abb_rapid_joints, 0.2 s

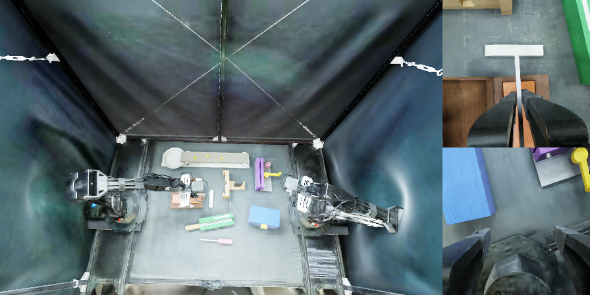R joints -20 -60 50 0 75 0, 51 -327 211, 15 38 -92, 94 -33 2, 62. L joints 15 -8 44 -15 23 24, 75 110 105, 3 -54 -84, -100 -5 0, 4. Camera -218 -1 1239, 44 -1 -90, 2 -100 2
T_ROB_R: MoveAbsJ [-20.3,-59.8,49.8,-0.2,75.4,0.1], vmax, fine, tool0;
T_ROB_R: g_MoveTo 61.8;
T_ROB_L: MoveAbsJ [15.1,-7.8,43.6,-15.4,22.6,24.0], vmax, fine, tool0;
T_ROB_L: g_MoveTo 3.9;

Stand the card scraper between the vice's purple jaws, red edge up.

T_ROB_R: g_MoveTo 62.1;
T_ROB_L: MoveAbsJ [14.3,-6.3,42.3,-15.0,22.8,23.5], vmax, fine, tool0;
T_ROB_L: g_MoveTo 0.0;
